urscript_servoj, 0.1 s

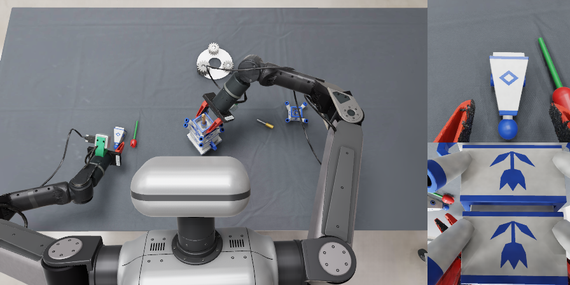R joints 31 158 -92 30 -67 111, 409 -12 175, -39 56 -74, -81 -58 -1, 52. L joints 9 114 -48 106 56 -90, 387 301 46, 78 -19 -60, -23 -97 1, 54. Camera 30 -19 1142, 31 -2 -95, -3 -100 1
servoj([0.5428, 2.7612, -1.6038, 0.5186, -1.1609, 1.9404]) # right
rq_move(120) # right
servoj([0.1506, 1.9829, -0.8326, 1.8576, 0.9703, -1.5658]) # left
rq_move(114) # left

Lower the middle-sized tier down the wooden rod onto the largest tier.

servoj([0.5371, 2.7703, -1.6070, 0.5159, -1.1605, 1.9432]) # right
rq_move(226) # right
rq_move(117) # left
